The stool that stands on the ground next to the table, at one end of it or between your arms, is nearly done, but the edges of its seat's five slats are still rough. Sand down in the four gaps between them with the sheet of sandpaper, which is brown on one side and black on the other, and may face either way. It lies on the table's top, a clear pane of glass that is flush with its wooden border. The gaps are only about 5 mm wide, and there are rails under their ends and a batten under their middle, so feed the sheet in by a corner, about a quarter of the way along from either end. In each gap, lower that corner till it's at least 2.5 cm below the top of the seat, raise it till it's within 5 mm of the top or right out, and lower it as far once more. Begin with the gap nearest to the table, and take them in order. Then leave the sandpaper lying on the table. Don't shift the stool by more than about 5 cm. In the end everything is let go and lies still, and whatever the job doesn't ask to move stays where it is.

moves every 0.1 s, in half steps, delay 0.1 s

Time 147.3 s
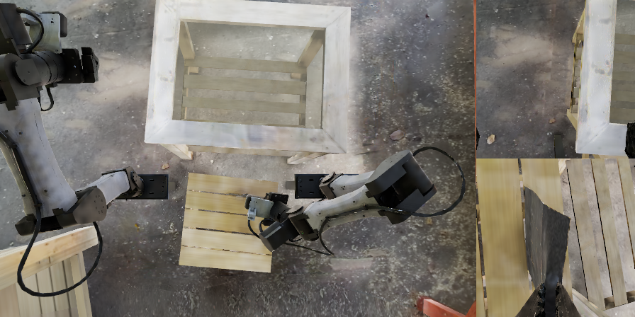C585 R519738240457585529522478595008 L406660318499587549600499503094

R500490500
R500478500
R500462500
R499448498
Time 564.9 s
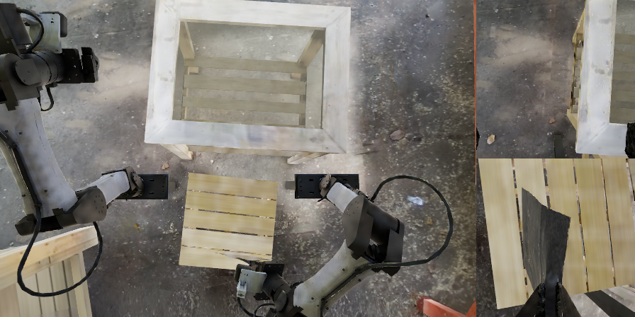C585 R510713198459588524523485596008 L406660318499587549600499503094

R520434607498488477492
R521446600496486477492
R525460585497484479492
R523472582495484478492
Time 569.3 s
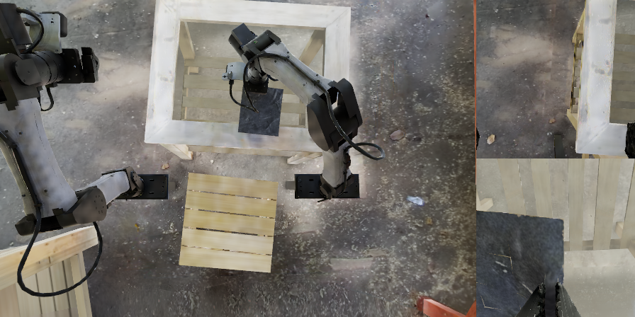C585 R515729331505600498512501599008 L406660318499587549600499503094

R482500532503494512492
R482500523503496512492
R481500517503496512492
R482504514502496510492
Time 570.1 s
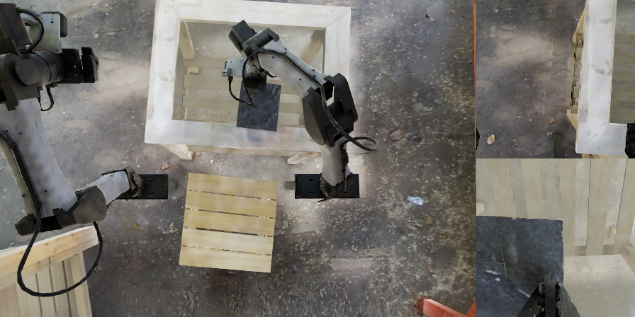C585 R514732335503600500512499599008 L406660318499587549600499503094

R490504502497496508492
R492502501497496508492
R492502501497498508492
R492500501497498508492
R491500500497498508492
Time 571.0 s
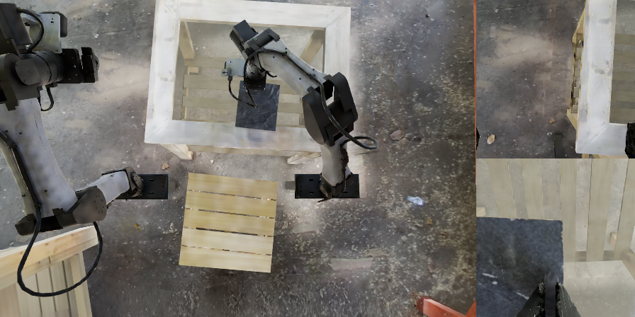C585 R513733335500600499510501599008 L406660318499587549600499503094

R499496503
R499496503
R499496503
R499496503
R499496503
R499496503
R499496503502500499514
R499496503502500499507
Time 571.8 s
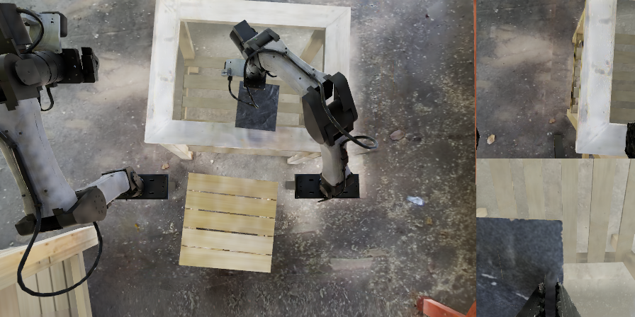C585 R513733335500600499510501599010 L406660318499587549600499503094

R499498503502500499505
hold
hold
hold
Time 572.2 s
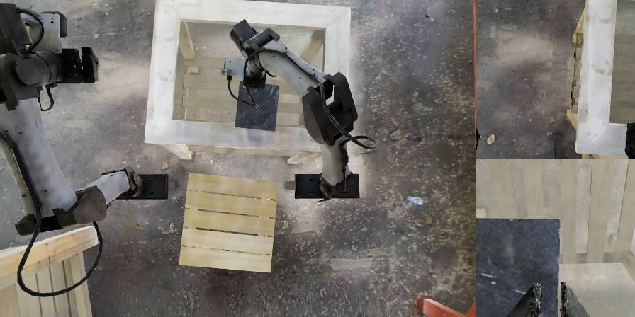C585 R513733335500600499510501599015 L406660318499587549600499503094

hold
R500500500500500500514
R502500499500500500514
R500500500500500500508
hold
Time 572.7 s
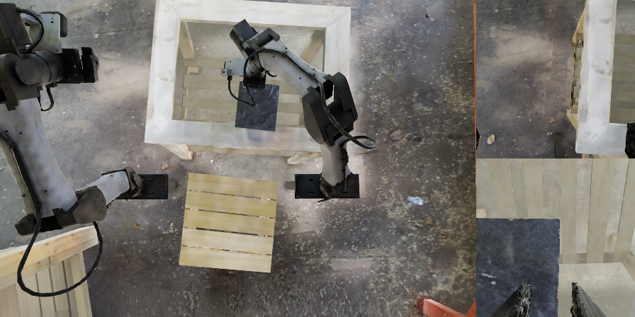C585 R513733335500600499510501599029 L406660318499587549600499503094

hold
hold
R500480500501500502516
R500460500502500504516
R500434491501500508508
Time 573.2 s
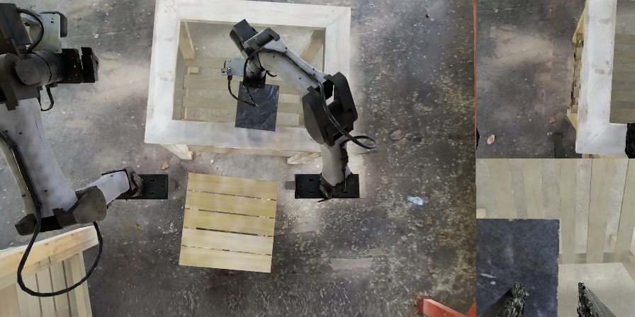C585 R512732336499600500510500599044 L406660318499587549600499503094

R503412481500500511500
R503388468499500513500
R499368463501500517500
R496366458500500520500
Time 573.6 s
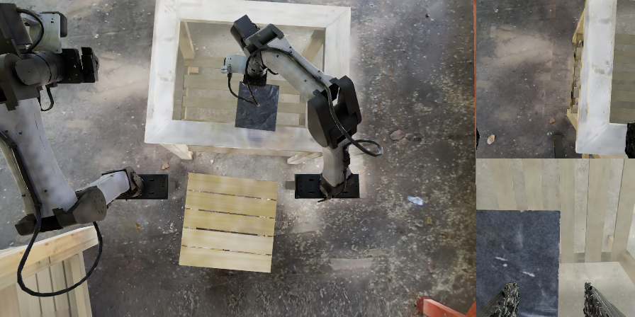C585 R512722335496600501510499599044 L406660318499587549600499503094

R499374450497500519500
R499394444496500515500
R500406441495500513500
R500432447494500511500
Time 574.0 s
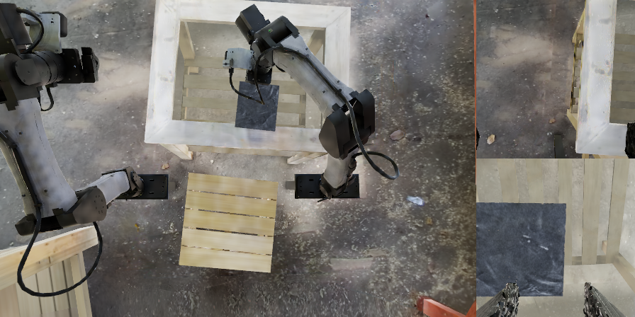C585 R512708331489599503510498599044 L406660318499587549600499503094

R498452451495500509500
R495466459497500508500
R495474465496500506500
R499478468495502504500
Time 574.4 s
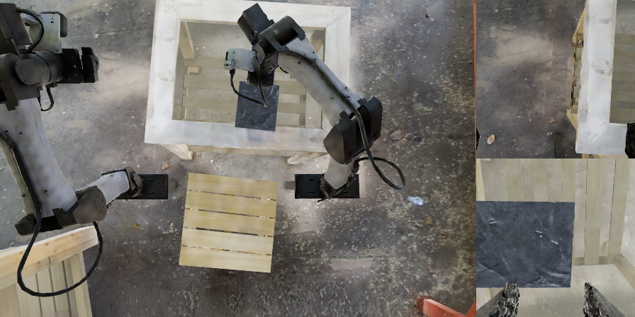C585 R511704329487599503510498600044 L406660318499587549600499503094

R502480471495502504500
R502480471495502504500
R500480471495500504500
R501482473
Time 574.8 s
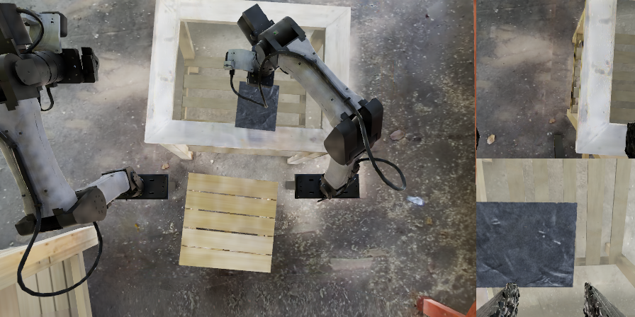C585 R512703327487599502511499599044 L406660318499587549600499503094

R501490482
R502500490
R501504497
R500504500
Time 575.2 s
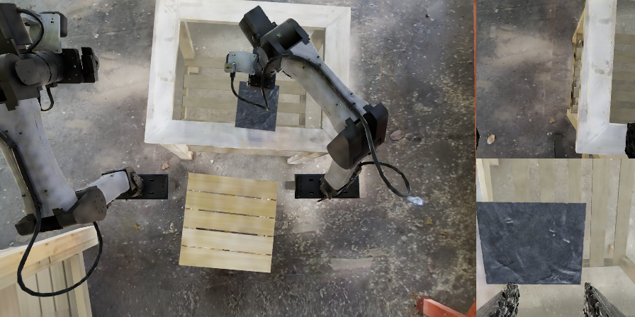C585 R512701325485599501510501599044 L406660318499587549600499503094

hold
hold
hold
hold
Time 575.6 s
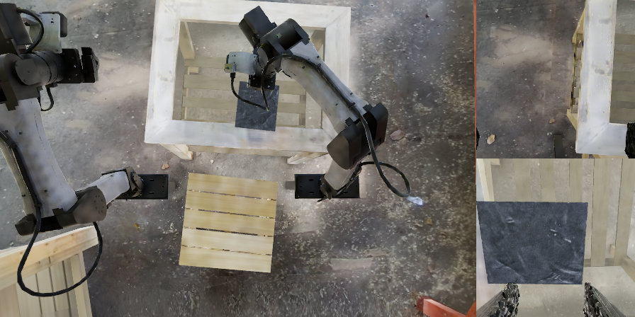C585 R512701325485599501510501599044 L406660318499587549600499503094

hold
hold
hold
hold
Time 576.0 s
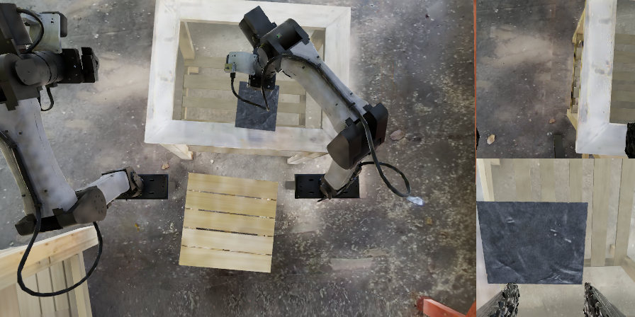C585 R512701325485599501510501599044 L406660318499587549600499503094

hold
hold
hold
hold
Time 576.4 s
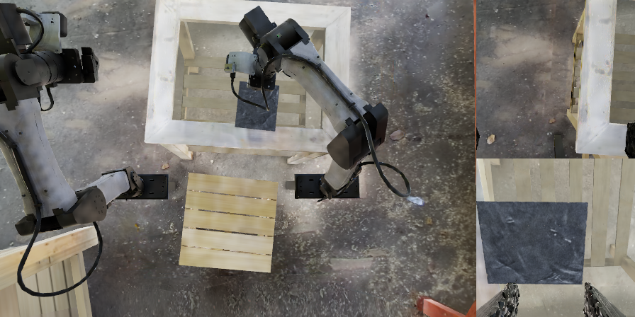C585 R512701325485599501510501599044 L406660318499587549600499503094

done
